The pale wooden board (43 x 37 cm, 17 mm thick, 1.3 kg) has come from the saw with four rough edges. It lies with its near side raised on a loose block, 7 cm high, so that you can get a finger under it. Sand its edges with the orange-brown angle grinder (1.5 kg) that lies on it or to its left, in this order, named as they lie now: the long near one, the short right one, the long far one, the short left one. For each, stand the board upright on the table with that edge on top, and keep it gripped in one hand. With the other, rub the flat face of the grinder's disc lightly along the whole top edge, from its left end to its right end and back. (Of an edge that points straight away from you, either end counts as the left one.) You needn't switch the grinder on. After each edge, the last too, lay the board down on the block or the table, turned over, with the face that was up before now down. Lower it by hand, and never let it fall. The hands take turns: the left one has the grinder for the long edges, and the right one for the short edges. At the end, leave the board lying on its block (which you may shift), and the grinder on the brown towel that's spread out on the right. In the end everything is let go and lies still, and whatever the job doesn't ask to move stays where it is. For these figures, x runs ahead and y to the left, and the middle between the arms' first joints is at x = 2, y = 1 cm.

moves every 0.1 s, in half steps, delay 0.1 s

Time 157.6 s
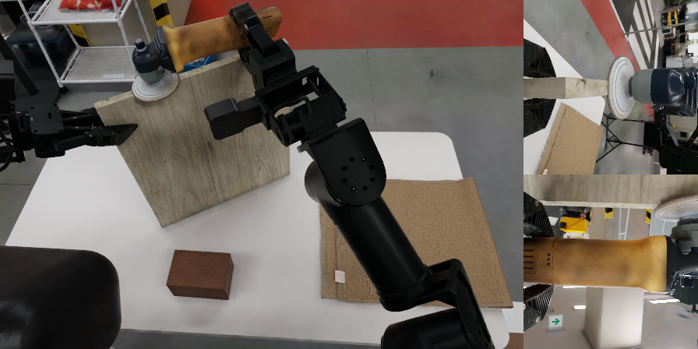C553 R480598405457497590495400494048e545643281 L432633380585536539542501409017e331624287

R436512470496494499490 L500508500
R445510474 L500508500
R440508473 L500508500
R456508479 L500508500
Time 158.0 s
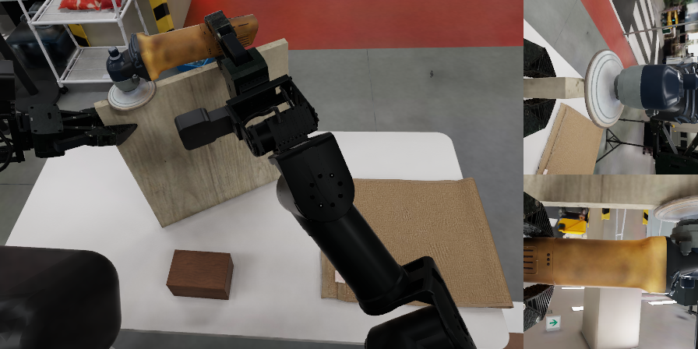C553 R469598400456498590495400495048e540646282 L432633380585536539542501409017e331624287

R470508484 L500508500
R472506486 L500508500
R465508483 L500508500
R468508485 L500508500
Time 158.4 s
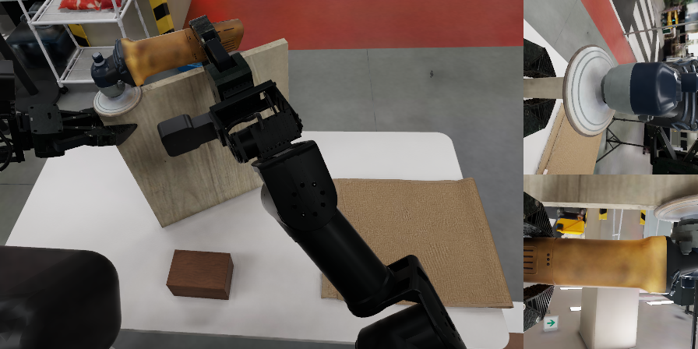C553 R464598398456498590495400495048e537647283 L432633380585536539542501409017e331624287

R475508487 L500508500
R479508488 L500508500
R477508489 L500508500
R477508489500498498490 L500508500
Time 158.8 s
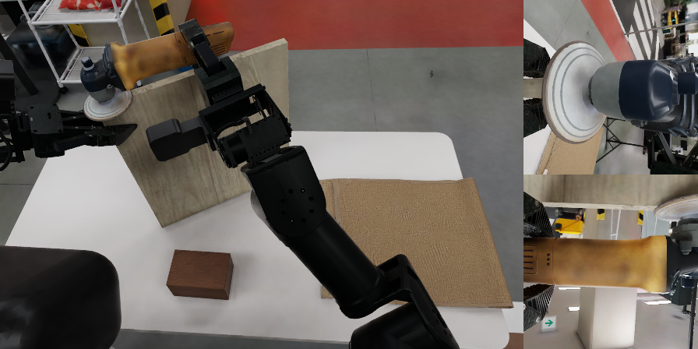C553 R461598396455498589495400495048e535648283 L432633380585536539542501409017e331624287

R479508488 L500508500
R484508491 L500508500
R488510492 L500508500
R490510494 L500508500
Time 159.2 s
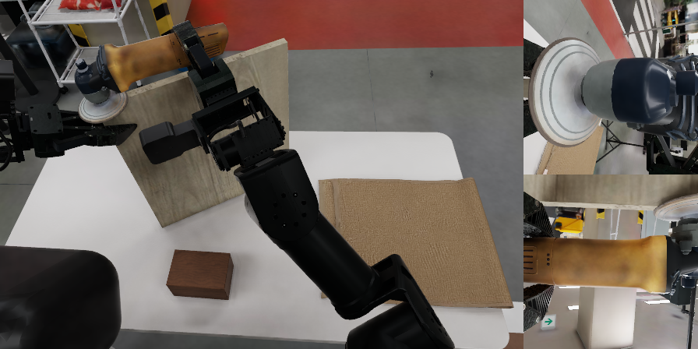C553 R459598395455498589495400495048e534649284 L432633380585536539542501409017e331624287

R491508496 L500508500
R491508496 L500508500
R491510496 L500508500
R491508496 L500508500
R493508495 L500508500
R493508497 L500508500
R496506499 L500508500
R498506498 L500508500
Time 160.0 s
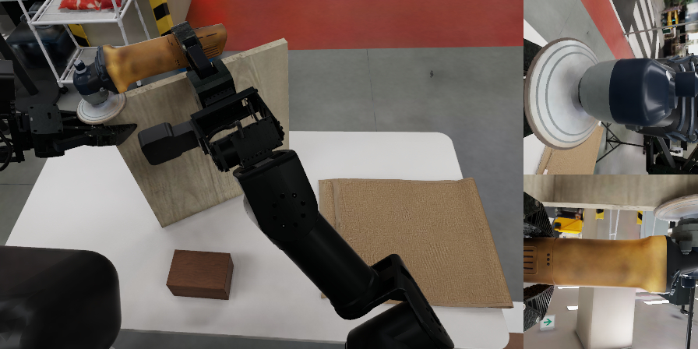C553 R458598395455498589495400495048e535648284 L432633380585536539542501409017e331624287

R498506498 L500508500
R519486494 L500508500
R540466489 L500508500
R546458494 L500508500
R565456497504508501490 L500508500
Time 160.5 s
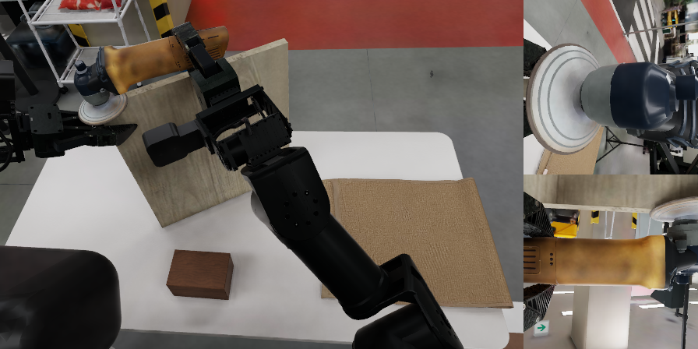C553 R460596393452501588494400497048e537647283 L432633380585536539542501409017e331624287

R578462490502508502490 L500508500
R583462487505508503490 L500508500
R577492486505512503490 L503500505494494499490
R570522482503516503490 L509492510487488499490
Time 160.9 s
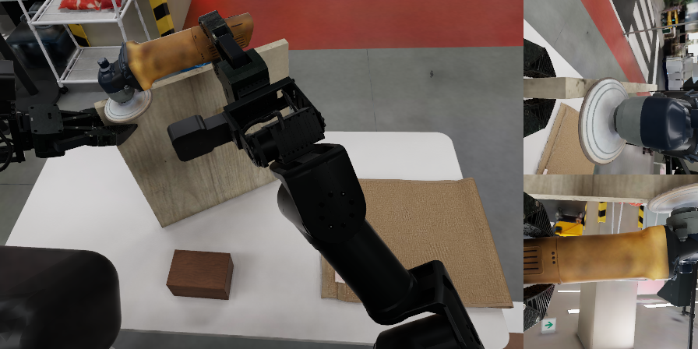C553 R472592390455500590494400497048e544646279 L432633381585536540542500409017e331624287

R563542481498516502490 L513484513487488499490
R547524489500510502490 L512480509494494499490
R549522489502512502490 L504478528487492495490
R558524483505514503490 L496476552477486491490
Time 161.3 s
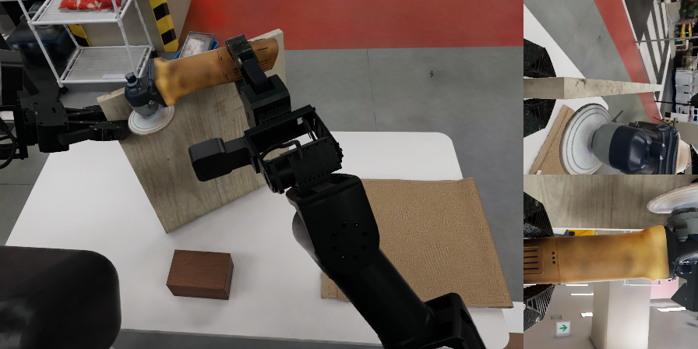C553 R481600386462501593495400499048e547648268 L433632383581540542550491414017e334624292

R545522490500510502490 L499478539484490493490
R539518493500510502490 L494482545488496492490
R544514488505512503490 L485486561484498491490
R552524486502512502490 L484486573479498490490
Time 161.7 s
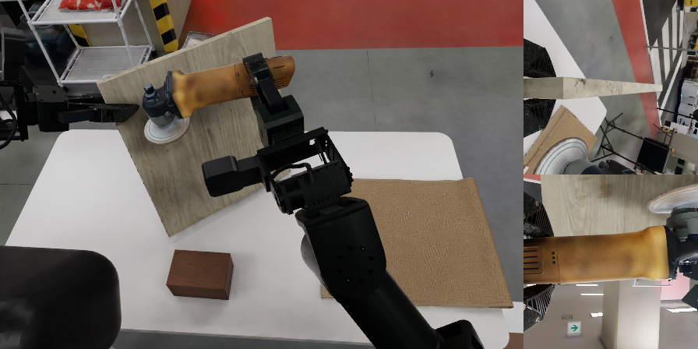C553 R488606383467501595496400499048e549650260 L430631393581543541554476419017e340623300

R537514491502508500490 L494486546490498494490
R537510491502510502490 L494488545491498496490
R544514488505512503490 L487492560484498493490
R552526486502512502490 L484494571480498492490
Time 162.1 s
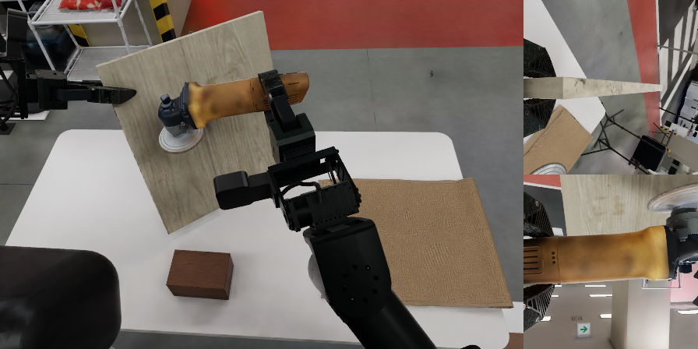C553 R494612381472501596497400500048e551650252 L427632403582545536554464424017e346618309

R537514491502508500490 L492490547488498494490
R542514488502510502490 L489494542488494494490
R553522482504514501490 L480502554480492492490
R552528484502514500490 L483500549482492494490
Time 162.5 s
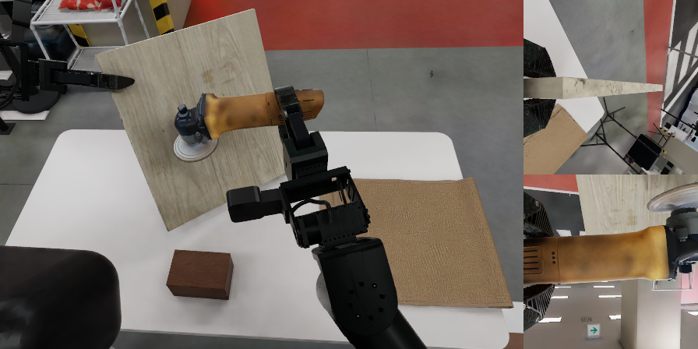C553 R499618378476501597498400501048e551650245 L424634412583546533554454429017e352612316

R547530483502512500490 L482500529484486493490
R555530481504512501490 L475504518484482493490
R552526484502512502490 L479502515488484494490
R552530484500512500490e491498459 L481504504488482492490
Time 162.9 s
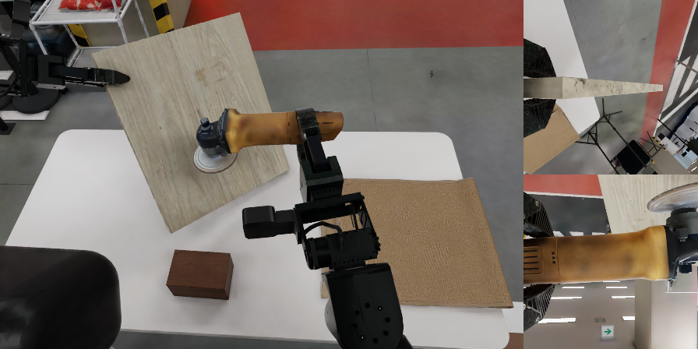C553 R508626374484501599499400501048e551649234 L419637418582547533557441443017e358607320

R555534481502514500490 L476510493486478491490
R552530486502512500490 L478506493490482494490
R552532486502512500490 L478506485492482494490
R555532481502514500490 L475510473490476492490
